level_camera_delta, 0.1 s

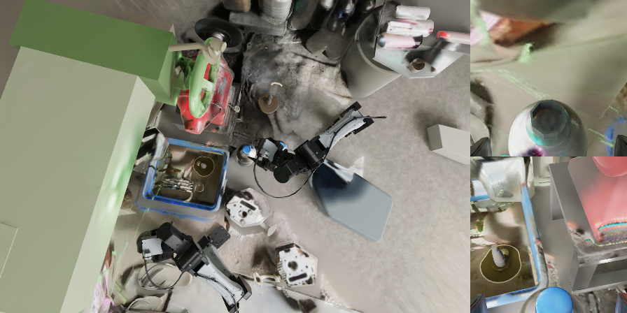R 70 1159 184, -79 50 35, 39 -2 92, 63. L -312 1191 -154, -82 56 -8, -12 -3 99, 62. Camera 1502, 0 99 14, 100 0 0

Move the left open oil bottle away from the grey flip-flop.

R500500500500500500499 L481523497496500498499
